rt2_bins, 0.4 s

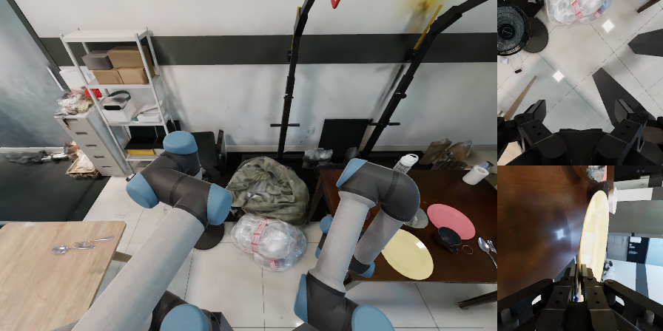R 328 -526 106, -18 -90 -40, -8 -39 92, 5. L 326 257 445, -3 4 -100, -68 -73 -1, 85. Camera -49 71 1048, 69 1 -72, 0 -100 -1

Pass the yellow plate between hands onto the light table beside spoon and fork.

0 130 132 129 128 128 132 255 129 128 126 126 128 131 120
